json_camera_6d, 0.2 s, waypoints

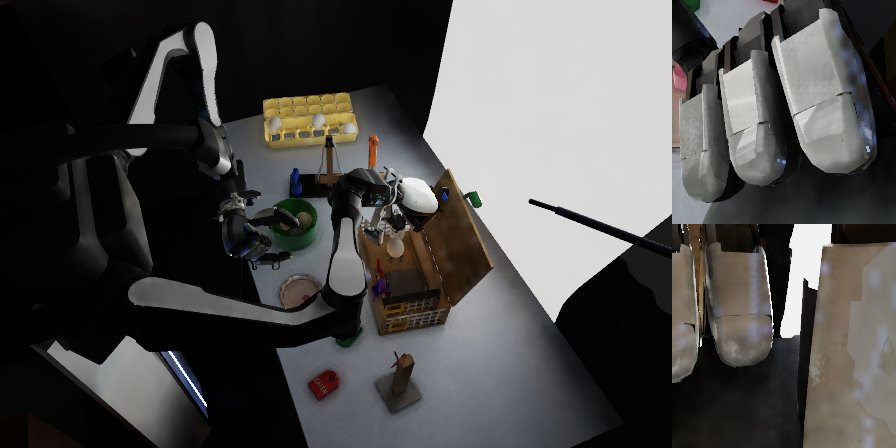R 147 -12 1156, -12 11 99, -98 13 -13, 12, tips 34 90 67, 35 53 72, 22 72 5, 35 72 -11, 51 70 -24. L -101 33 1067, 95 22 21, -16 95 -26, 54, tips 34 -112 75, 37 -32 76, 19 -71 12, 34 -70 -2, 41 -78 -26. Camera 1023, 0 -60 -80
{"right": {"position": [0.147, -0.012, 1.156], "rotation": [0.147, 0.985, -0.096, -0.982, 0.133, -0.134], "gripper": 0.012, "thumb": [0.034, 0.090, 0.067], "index": [0.035, 0.053, 0.072], "middle": [0.022, 0.072, 0.005], "ring": [0.035, 0.072, -0.011], "little": [0.051, 0.070, -0.024]}, "left": {"position": [-0.101, 0.033, 1.067], "rotation": [0.255, -0.211, -0.944, -0.161, 0.953, -0.257], "gripper": 0.054, "thumb": [0.034, -0.112, 0.075], "index": [0.037, -0.032, 0.076], "middle": [0.019, -0.071, 0.012], "ring": [0.034, -0.070, -0.002], "little": [0.041, -0.078, -0.026]}}

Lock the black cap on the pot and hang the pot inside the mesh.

{"right": {"position": [0.147, -0.012, 1.156], "rotation": [0.147, 0.984, -0.096, -0.982, 0.133, -0.135], "gripper": 0.000, "thumb": [0.034, 0.091, 0.067], "index": [0.035, 0.053, 0.072], "middle": [0.022, 0.072, 0.005], "ring": [0.035, 0.072, -0.011], "little": [0.051, 0.070, -0.024]}, "left": {"position": [-0.102, 0.034, 1.067], "rotation": [0.249, -0.207, -0.946, -0.164, 0.954, -0.252], "gripper": 0.060, "thumb": [0.035, -0.111, 0.074], "index": [0.037, -0.033, 0.076], "middle": [0.019, -0.071, 0.012], "ring": [0.034, -0.070, -0.002], "little": [0.041, -0.078, -0.026]}}
